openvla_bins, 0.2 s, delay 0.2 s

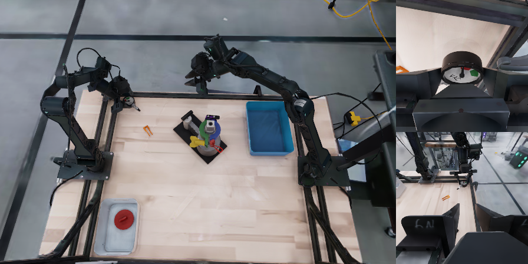R -40 -206 974, -82 20 54, 4 -91 41, 29. L -328 -144 1147, 49 32 81, -14 -89 43, 56. Camera 1031, 1 -42 -91

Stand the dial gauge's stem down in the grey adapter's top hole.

128 128 128 128 128 128 90 128 124 119 128 128 128 48
